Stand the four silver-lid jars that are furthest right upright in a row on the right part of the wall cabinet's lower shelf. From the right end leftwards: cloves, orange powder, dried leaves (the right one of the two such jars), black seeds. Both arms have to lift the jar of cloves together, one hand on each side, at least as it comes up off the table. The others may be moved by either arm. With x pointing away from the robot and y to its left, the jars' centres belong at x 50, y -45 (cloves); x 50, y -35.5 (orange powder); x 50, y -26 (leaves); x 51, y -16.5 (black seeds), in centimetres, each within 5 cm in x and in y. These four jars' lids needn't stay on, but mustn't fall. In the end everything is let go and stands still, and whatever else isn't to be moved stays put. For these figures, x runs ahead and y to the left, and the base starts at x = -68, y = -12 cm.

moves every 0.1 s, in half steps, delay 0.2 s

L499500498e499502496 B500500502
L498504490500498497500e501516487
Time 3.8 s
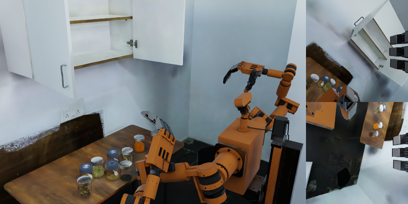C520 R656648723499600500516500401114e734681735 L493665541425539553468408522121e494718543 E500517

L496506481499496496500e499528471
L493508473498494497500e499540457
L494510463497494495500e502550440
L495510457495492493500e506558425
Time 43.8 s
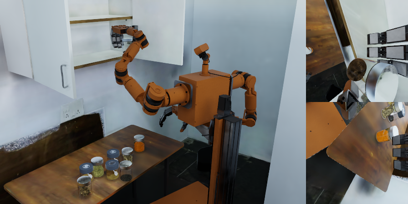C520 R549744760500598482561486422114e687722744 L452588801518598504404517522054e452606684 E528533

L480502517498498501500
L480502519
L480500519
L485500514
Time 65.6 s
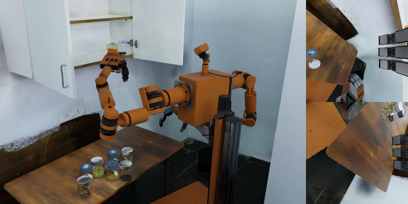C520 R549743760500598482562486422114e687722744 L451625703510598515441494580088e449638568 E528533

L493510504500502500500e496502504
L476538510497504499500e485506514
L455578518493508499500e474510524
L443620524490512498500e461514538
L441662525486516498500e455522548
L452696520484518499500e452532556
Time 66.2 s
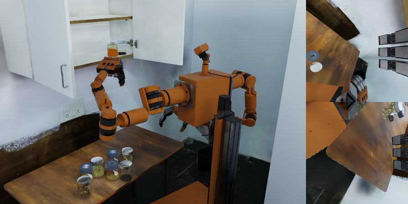C520 R549743760500598482562486422114e687722744 L442640706511599510445497583088e445640572 E528533

L469726509485522501500e453538562
L491738491487526500500e456546565
L513746473485526501500e462554566
L539734453487530500500e470556565
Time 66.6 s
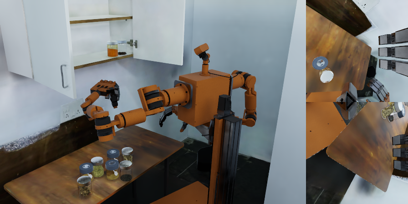C520 R549743760500598482561486422114e687722744 L433680709510599499456505590088e436646583 E528533

L551710441489530501500e478556563
L559676434491526500500e486552552
L558638437495524498500e493546544
L545596448496518497500e497534533
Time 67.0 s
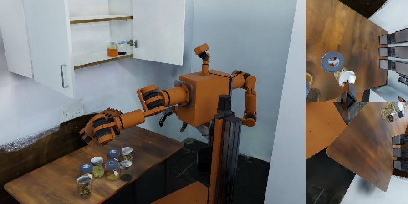C520 R549743760500598482561486422114e687722744 L440728699507599488475513596089e430657596 E528533

L530554467497512499500e498520519
L512518487e499506507
hold
hold
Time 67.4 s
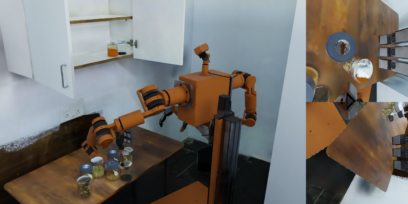C520 R549743760500598482561486422114e687722744 L448746689506599484487516598089e429664602 E528533

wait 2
L500512500
L502524499
L504526498501500497500
L504516498
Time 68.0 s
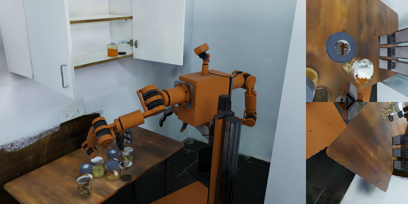C520 R549743760500598482561486422114e687722744 L448748690505599485487515598089e429665603 E528533

L503516501
L501524502
L500526500
L500526500
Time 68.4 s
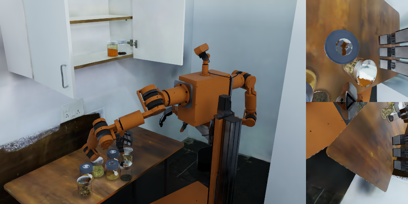C520 R549743760500598482561486422114e687722744 L448752690506599486487515598089e429668606 E528533

L500526500
L502520499
L503520501
L501524502
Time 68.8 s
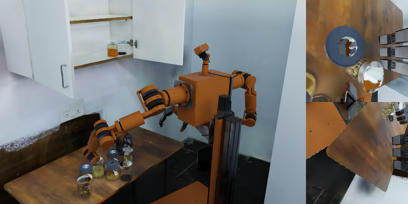C520 R549743760500598482561486422114e687722744 L448758690506599486487515598089e430672609 E528533

L500526500
L502526499
L503528501
L503520501
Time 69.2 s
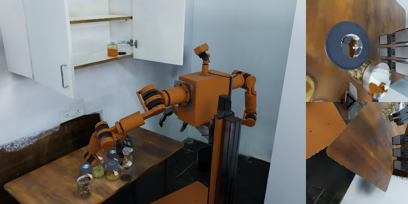C520 R549743760500598482561486422114e687722744 L448763690506599486487515598088e431676612 E528533

L503506501500500500475
L501500502500500500475
L502500504500500500494
L502500504500500500490
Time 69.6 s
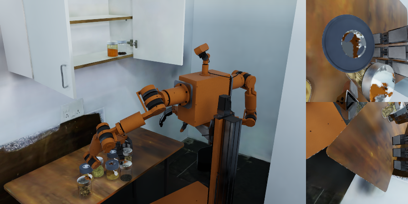C520 R549743760500598482561486422114e687722744 L448766690507599486487515598065e432678614 E528533

hold
L501500502
L501464502
L501428502496500500500
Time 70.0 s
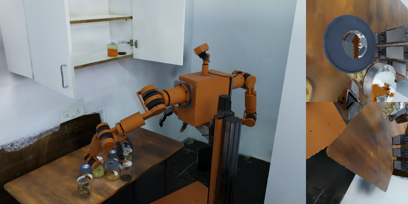C520 R549743760500598482561486422114e687722744 L449767690507599485487515598053e431676612 E528533

L499404498494498501500
L496392500496498502500
L497390499
L496390500
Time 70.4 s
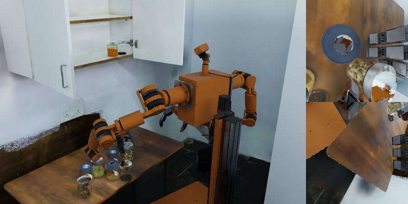C520 R549743760500598482561486422114e687722744 L450749690507598482487519597053e429666604 E528533

L496438500
L497484499
hold
hold
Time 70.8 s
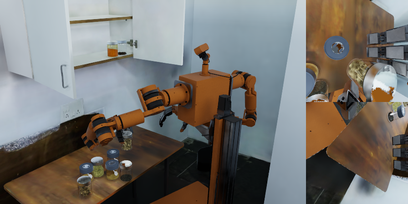C520 R549743760500598482561486422114e687722744 L449734691506598483486518597054e430657596 E528533

hold
hold
L512472537499494498500
L524448573499490498500
L527438585500488500500
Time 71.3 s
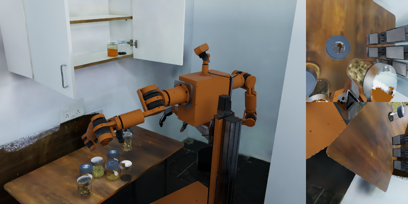C520 R549743760500598482561486422114e687722744 L450734691506598481485519597054e430657596 E528533

L526440583500486500500
L524438582500486500500
L525434581500488500500
L524434580501488502500
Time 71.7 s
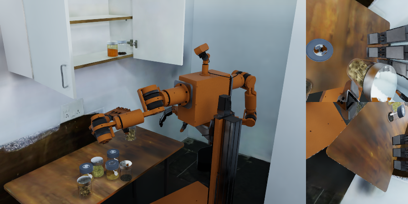C520 R549743760500598482562486422114e687722744 L455722708509598482476520595054e429655597 E528533

L524432580500486500500
L525428577500486500500
L524428573500486500500
L522422570500486500500
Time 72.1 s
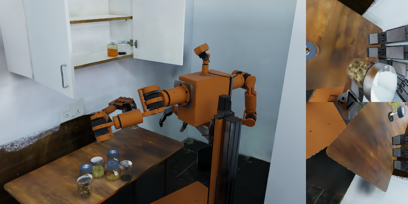C520 R549743760500598482561486422114e687722744 L461707726510598483467520592054e428656601 E528533

L521420568500486500500
L515414560500486500500
L514408554500486500500
L514404549500486500500
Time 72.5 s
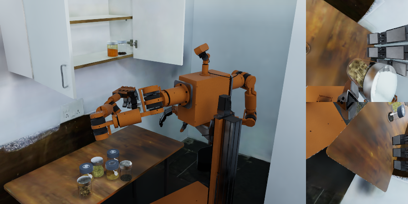C520 R549743760500598482561486422114e687722744 L465691740512598484457520588054e425656609 E528533

L514404545500486500500
L514400540501488502500
L514400538501490502500
L512396537501490502500
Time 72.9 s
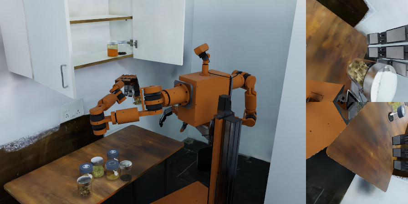C520 R549743760500598482561486422114e687722744 L469668752514598485448520583054e422651620 E528533

L510394533500488500500
L502396526500484500500
L498392523501484502500
L488400517501478502500
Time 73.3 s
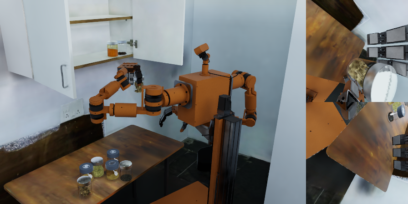C520 R549743760500598482561486422114e687722744 L471646758516598487441520578054e421639630 E528533

L483406511500472500500
L480426505501466502500
L479444502501464502500
L475454499501464502500
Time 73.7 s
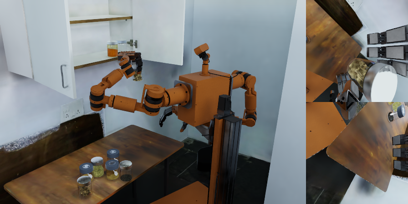C520 R549743760500598482561486422114e687722744 L468627761519598490426521564054e422627638 E528533

L474456497501464502500
L471456497501464502500
L471452497500464500500
L461448497500464500500
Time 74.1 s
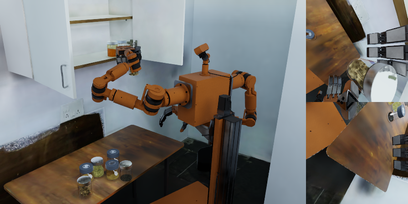C520 R549743760500598482561486422114e687722744 L463619761520598495413520545054e425618643 E528533

L454442498501464502500
L439432499501474502500e520464517
L429428498500486500500e510480502
L423428494
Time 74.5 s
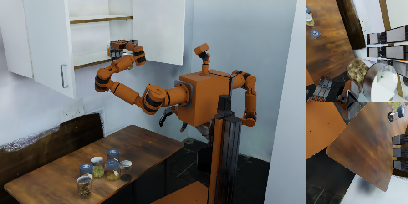C520 R549743760500598482561486422114e687722744 L454608761520598499404519522054e430607649 E528533

L419432491500500500500
L416436489502506499500
L415440487502508499500
L453466492
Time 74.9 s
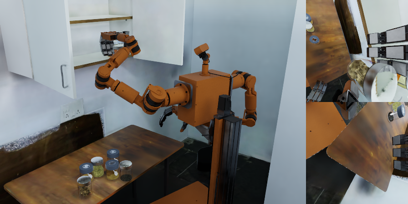C520 R549743760500598482561486422114e687722744 L435591759519598499404519519054e431604646 E528533

L490490498
hold
hold
hold
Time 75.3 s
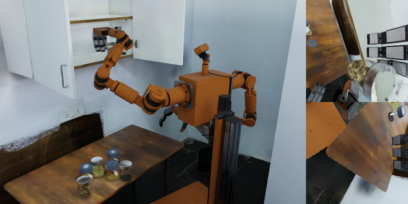C520 R549743760500598482561486422114e687722744 L428587758520598500404520520054e430605644 E528533

hold
L490500507
L481502516
L479502520
L480500519
L479502517
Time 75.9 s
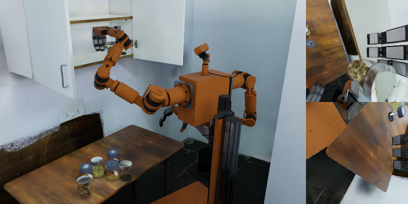C520 R549743760500598482561486422114e687722744 L425586760520598501404519521054e430605645 E528533

L481502516
L483502515
L482502518
L480502519
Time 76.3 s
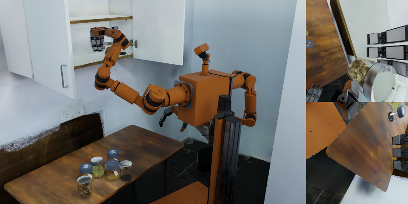C520 R549743760500598482561486422114e687722744 L421587763520598500404519521054e430605647 E528533

L480502519
L479502520
L483502515
L483502515
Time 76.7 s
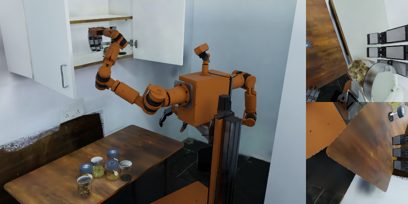C520 R549743760500598482561486422114e687722744 L416587768520598500404519521054e431605650 E528533

L480502519
L480502519
L480502519
L480502519
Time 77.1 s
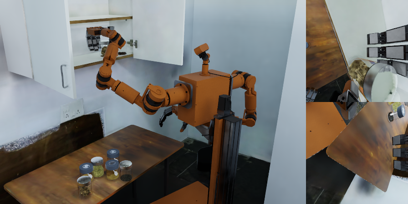C520 R549743760500598482561486422114e687722744 L412588771520598500404519521054e432605652 E528533

L483502515
L487506513
L487510513
L491512509
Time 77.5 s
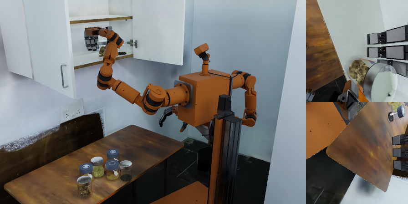C520 R549743760500598482561486422114e687722744 L408588775520598500404519521054e433605655 E528533

L496514504
L499508498498500501525
L503502492498500501525
L504500491500500500518
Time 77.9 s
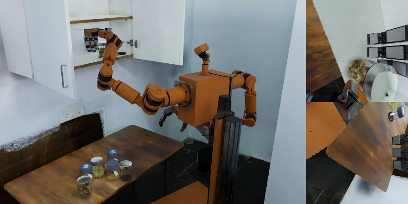C520 R549743760500598482561486422114e687722744 L408591776520598500404520521071e432606656 E528533

L504500494500500500513
L502500495
L502500495
L475482481
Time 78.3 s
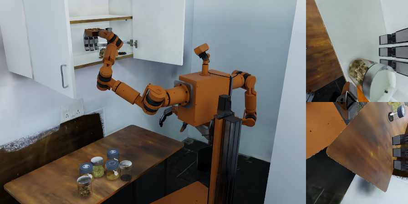C520 R549743760500598482561486422114e687722744 L409591775520598500404519521089e432606654 E528533

L448462468
L465474480
L493494495
hold
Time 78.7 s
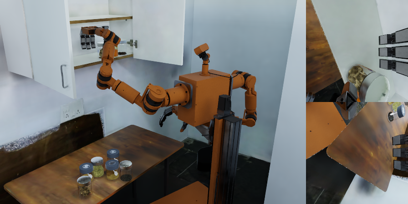C520 R549743760500598482561486422114e687722744 L402586771519598500404519520089e432605653 E528533

hold
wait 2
L496500500e499502498
L485504496506502499500e489512488
L472508489513504498500e477530471
